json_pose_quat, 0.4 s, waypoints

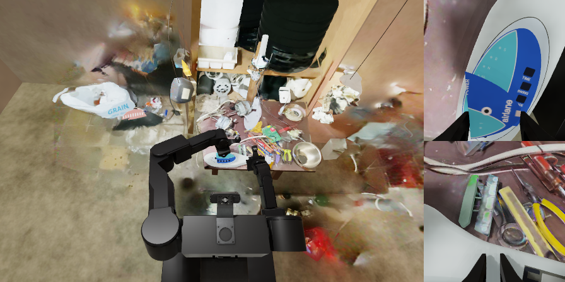R 471 -186 56, 71 17 -68, 23 -97 0, 11. L 491 -25 84, -1 -11 -99, -95 -29 5, 42. Camera -123 48 1233, 52 -1 -86, 0 -100 1
{"right": {"position": [0.471, -0.186, 0.056], "rotation": [0.045, -0.911, -0.106, -0.397], "gripper": 0.011}, "left": {"position": [0.491, -0.025, 0.084], "rotation": [0.048, 0.804, -0.592, 0.027], "gripper": 0.042}}

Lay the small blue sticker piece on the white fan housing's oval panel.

{"right": {"position": [0.466, -0.187, 0.043], "rotation": [0.047, -0.918, -0.101, -0.380]}, "left": {"position": [0.477, -0.035, 0.076], "rotation": [0.051, 0.804, -0.591, 0.039], "gripper": 0.038}}
